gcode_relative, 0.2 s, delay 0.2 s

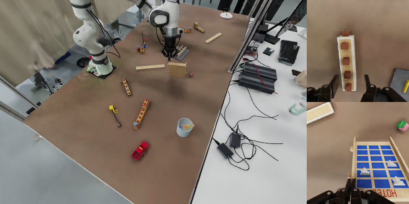R 538 -357 195, 14 -20 -97, 96 28 8, 5. L 280 127 67, -1 -15 -99, 100 8 -2, 50. Camera 850 -1135 850, -29 50 -82, 87 49 -1

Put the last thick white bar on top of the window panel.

T1 G91 G1 X-4.6 Y10.5 Z0.2 A-2.6 B-0.2 C1.2 S0.3
T2 G91 G1 X1.0 Y-0.6 Z0.3 A0.0 B0.0 C-0.3 S49.8
